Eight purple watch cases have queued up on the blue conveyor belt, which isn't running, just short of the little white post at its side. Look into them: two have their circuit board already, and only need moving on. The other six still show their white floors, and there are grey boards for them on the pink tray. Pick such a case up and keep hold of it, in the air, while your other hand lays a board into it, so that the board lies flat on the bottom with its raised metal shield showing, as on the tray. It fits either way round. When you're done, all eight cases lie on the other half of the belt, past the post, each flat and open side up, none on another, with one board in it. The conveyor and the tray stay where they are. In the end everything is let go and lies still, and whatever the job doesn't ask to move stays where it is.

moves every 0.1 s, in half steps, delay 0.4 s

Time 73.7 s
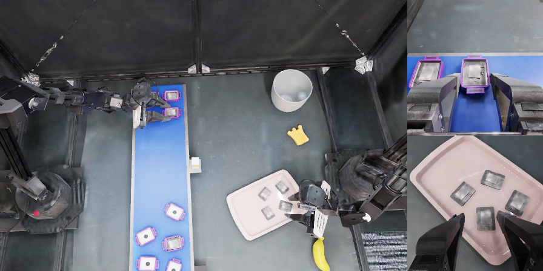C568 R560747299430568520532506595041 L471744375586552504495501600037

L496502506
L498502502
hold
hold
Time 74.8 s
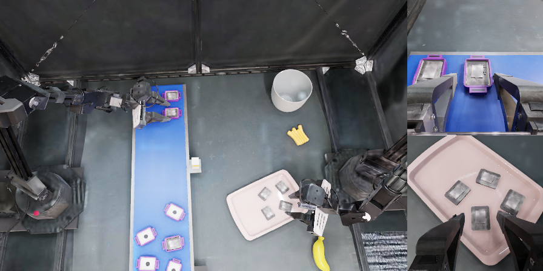C568 R560748301430568521532503595041 L471745376585552505494501600046

L505466398502512496500
L512482360500522498500
L511492344500526498500
L509496338502528496500
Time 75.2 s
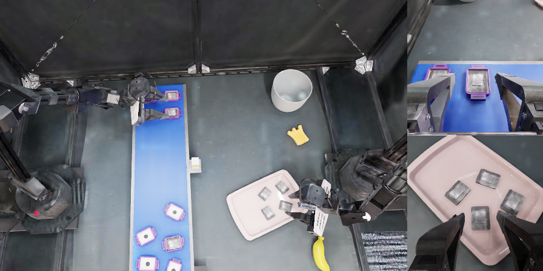C568 R560748301430568521532503595041 L470736375586550507493499600052

L507498336502530496500
L505500338500530498500
L503500338498532498500
L503504340498534500500
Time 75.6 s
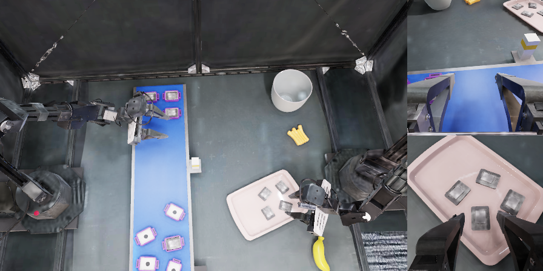C568 R560748301430568521532503595041 L472734354587549497505498600052

L501506338498534502500
L500518352497534508500
L498526363495532510500
L495532401495526510500
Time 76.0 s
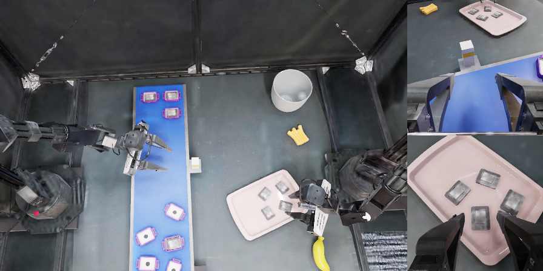C568 R560748301430568521532503595041 L474733328586547482523496597052

L491536429495520510500
L493526461497510508500
L496514478498506504500
L497508486
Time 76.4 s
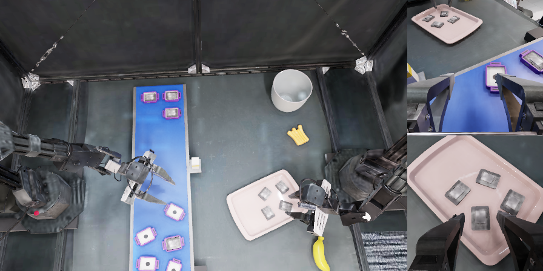C568 R560748301430568521532503595041 L475735301579549463543498590052

L497506492
L497504492
L497504492
L499502492
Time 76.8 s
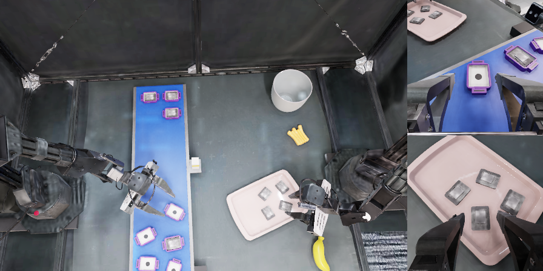C568 R560748301430568521532503595041 L474738298576551460546500589052

L498502494
L498500494
hold
hold
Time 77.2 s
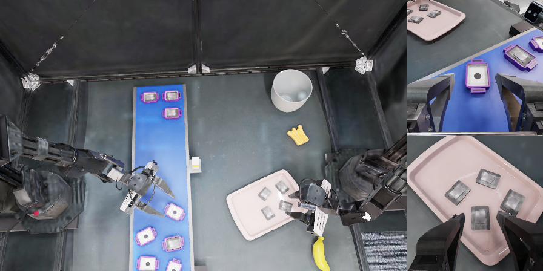C568 R560748301430568521532503595041 L474739298576551460547500588052

hold
hold
R500508498 L504512500
R502518498 L508524497502498500500
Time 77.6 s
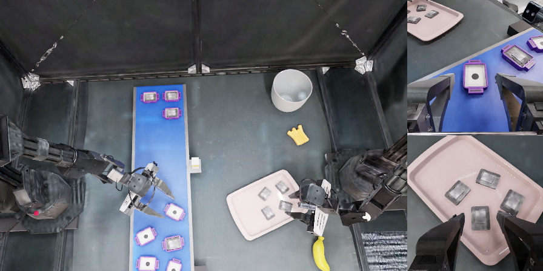C568 R560748301430568521532503595041 L474739297575551459548500588052

R502524498 L512530495
R504526500 L515530493
R504520502 L510520499
R504516502 L506512500
R502508502 L504504502
R502506502 L502504502
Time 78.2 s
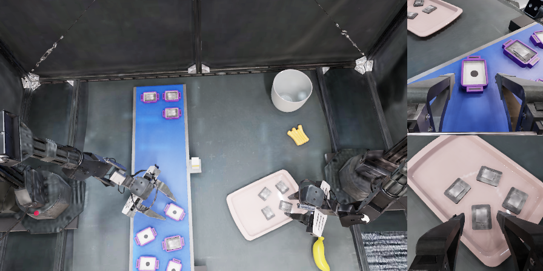C568 R560751301430568521532504595041 L475744296575552459547500588052

R502504504 L500504502
R502504502 L500504502
R502502504 L500504502
R504502504 L498504502
